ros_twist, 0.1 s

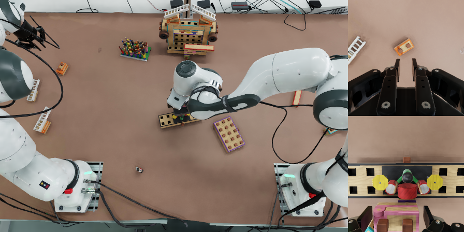R 338 28 70, 0 0 -100, -22 98 1, 83. L 583 708 210, 8 0 -100, 64 -77 5, 23. Camera -49 58 1044, 33 1 -95, 1 -100 -1

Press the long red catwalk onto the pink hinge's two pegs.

right_twist: {linear: {x: 0.003, y: 0.003, z: -0.001}, angular: {x: 0.00, y: 0.00, z: 0.00}}
right_gripper: {position: 0.083}
left_twist: {linear: {x: 0.000, y: 0.000, z: 0.000}, angular: {x: 0.00, y: 0.00, z: 0.00}}
left_gripper: {position: 0.023}
